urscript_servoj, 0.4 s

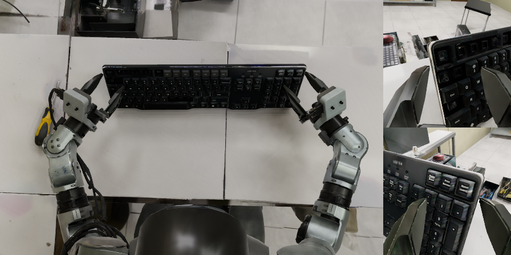R joints -20 -22 -19 19 13 3 56, 332 -203 105, 79 56 -24, 55 -83 -10, 51. L joints -9 25 21 2 -19 14 -48, 315 202 106, 83 -50 -23, -49 -86 12, 52. Camera 164 13 878, 8 1 -100, 4 -100 -1
servoj([-0.3432, -0.3852, -0.3330, 0.3355, 0.2291, 0.0506, 0.9858]) # right
rq_move(95) # right
servoj([-0.1648, 0.4384, 0.3604, 0.0385, -0.3269, 0.2489, -0.8384]) # left
rq_move(93) # left

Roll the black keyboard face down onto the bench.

servoj([-0.3299, -0.3564, -0.3412, 0.3673, 0.2484, -0.0736, 1.0451]) # right
rq_move(99) # right
servoj([-0.1424, 0.4113, 0.3532, 0.0530, -0.3256, 0.1224, -0.8939]) # left
rq_move(98) # left
